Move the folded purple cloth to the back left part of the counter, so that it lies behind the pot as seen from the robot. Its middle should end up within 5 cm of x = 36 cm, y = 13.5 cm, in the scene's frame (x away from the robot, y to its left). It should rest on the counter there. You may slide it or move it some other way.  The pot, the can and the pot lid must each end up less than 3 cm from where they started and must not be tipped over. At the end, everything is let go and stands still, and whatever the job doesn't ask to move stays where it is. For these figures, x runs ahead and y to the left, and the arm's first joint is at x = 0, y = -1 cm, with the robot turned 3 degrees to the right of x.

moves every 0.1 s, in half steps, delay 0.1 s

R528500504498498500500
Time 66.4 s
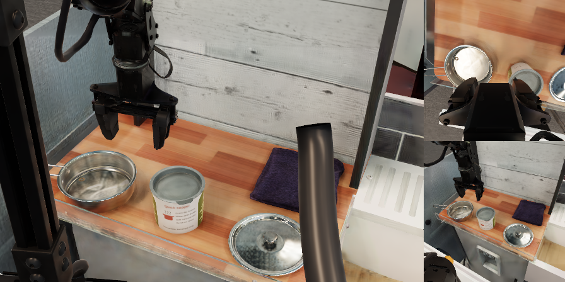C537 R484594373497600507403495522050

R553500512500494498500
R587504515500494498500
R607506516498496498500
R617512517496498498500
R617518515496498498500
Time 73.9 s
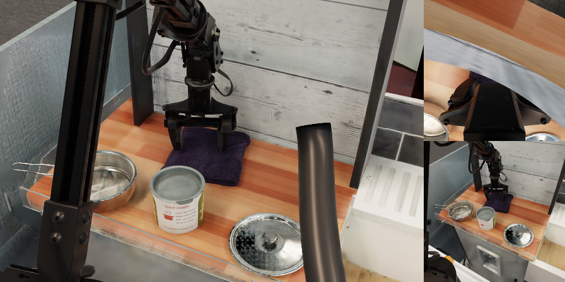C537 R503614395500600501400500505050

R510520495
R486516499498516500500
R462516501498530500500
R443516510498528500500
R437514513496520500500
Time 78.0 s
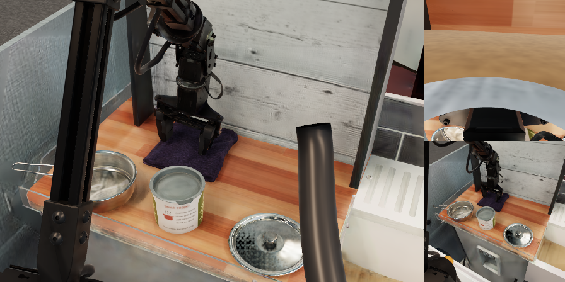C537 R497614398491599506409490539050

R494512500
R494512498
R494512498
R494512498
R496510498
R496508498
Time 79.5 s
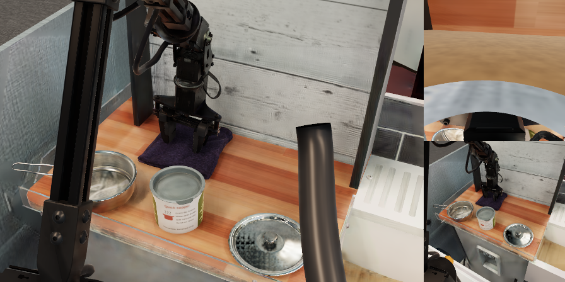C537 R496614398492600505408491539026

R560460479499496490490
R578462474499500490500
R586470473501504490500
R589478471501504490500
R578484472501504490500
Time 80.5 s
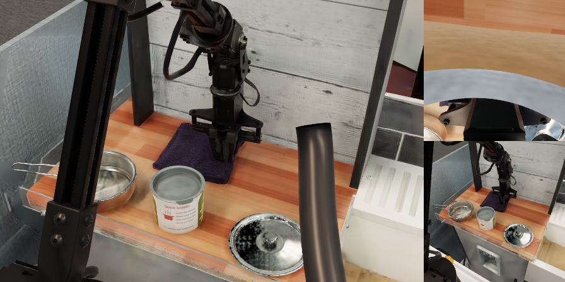C537 R511614390502600498406502533003

R527498492
R525500492
R525504492
R525508492
R523508492
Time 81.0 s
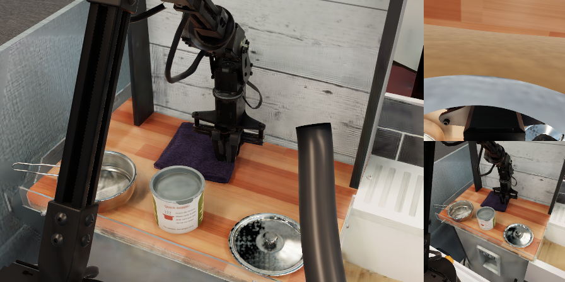C537 R512615391503600500406502533003

R523506490
R523504490
R523504490
R523504490
R523506488
R523506488
R523504490
R523504490
R523504488
R523504488
R523504488
R523504488
R523504488
R500502496500510502500
R476500504500516504500
R465500505500522504500
R464500503502522504500
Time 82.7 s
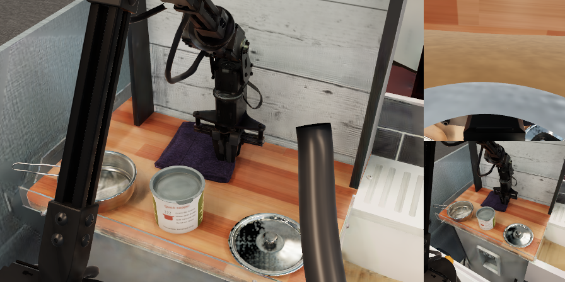C537 R512615391503600501408502540003

R453500508502514504500
R447500510500508504500
R456502505498504504500
R462502501498504504500
R472502500498506504500
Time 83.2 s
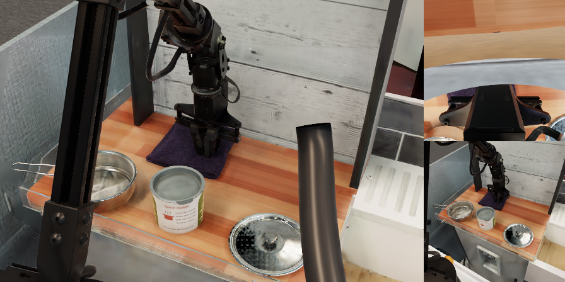C537 R504615394502600503413501550003

R474502502498506504500
R474502502498504504500
R476502500
R476502502
R478502502
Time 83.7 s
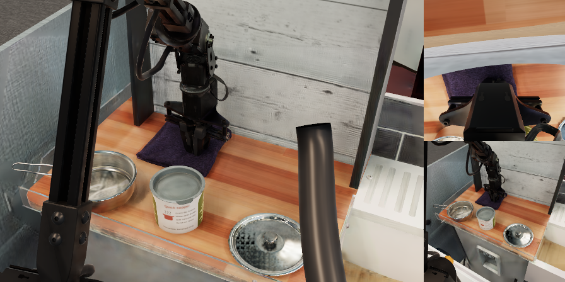C537 R501615395502600503414500552003

R480502500
R486502497
R490502495
R492502495
R492502495
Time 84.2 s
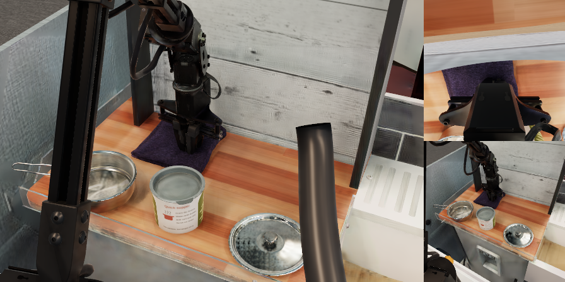C537 R499615396502600503414500551003

R492500495
R494500498
R496500498
hold
hold
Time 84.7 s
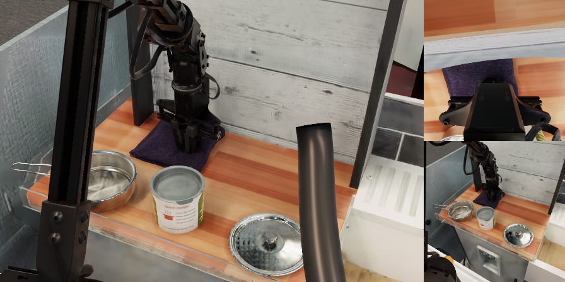C537 R498615396501600503415499552003

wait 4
R492502501500502498500
R484502503498504500500
R480502502
R478502504
R480502502500500500500
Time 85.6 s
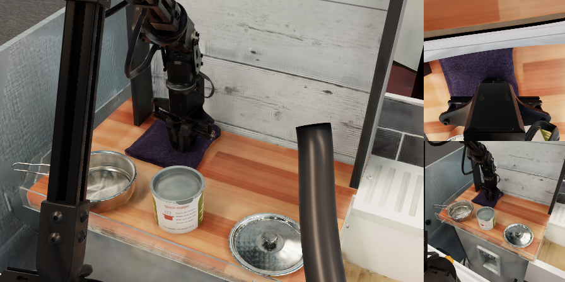C537 R495615397501600504416499554003

R482504503
R482502503500502500500
R482502503
R488502503
R492502501
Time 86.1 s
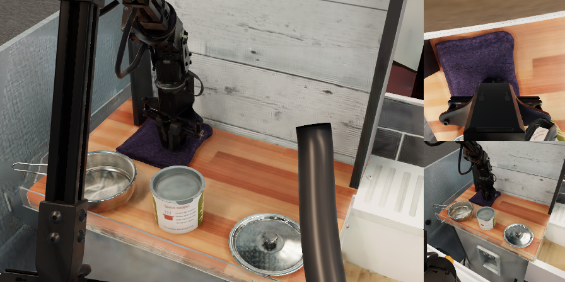C537 R492615397501600504417499556003

R496502500
R498502500
hold
R498502500
hold
R498464500498500500540
R498426500498500500540
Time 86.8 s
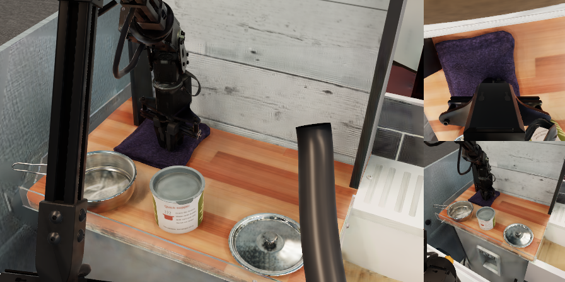C537 R491615397500600502417499556009

R502408498502498498533
R514396501510502497514
R515398491512504497505
R514408481512504497500
R515434487510502497500
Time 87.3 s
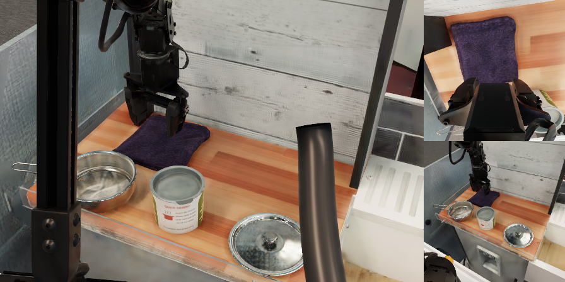C537 R488602392499600497416501554049

R516458499510502497500
R516472503508502497500
R518476503506502496500
R518476503506504496500
R518474505508504497500
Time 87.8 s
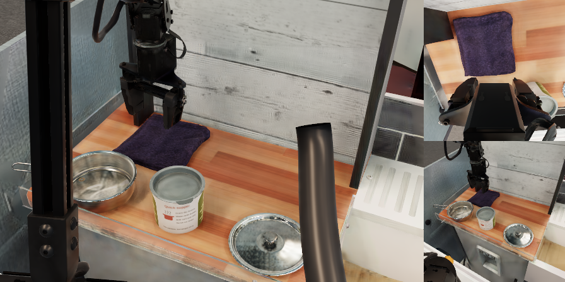C537 R488598391499600498416500554049

R516482503506502498500
R510488503
R508494501
R504498500
hold
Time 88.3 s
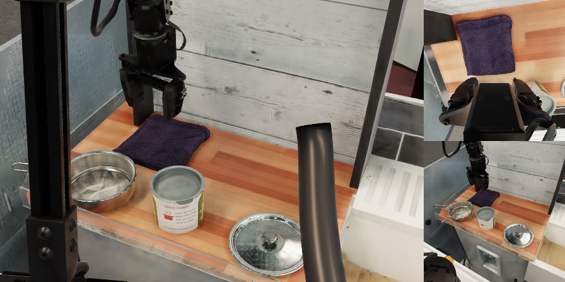C537 R488596391499600501416499554049

hold
hold
hold
hold
hold
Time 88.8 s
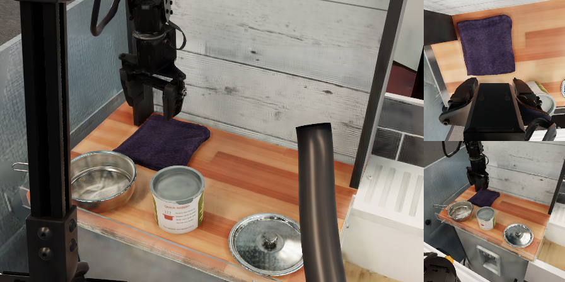C537 R488595391499600501416499554049

hold
hold
hold
hold
hold
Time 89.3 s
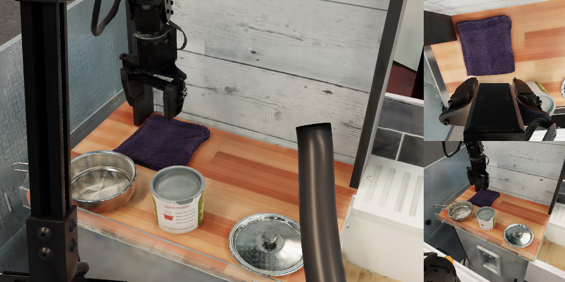C537 R488595391499600501416499554049

done
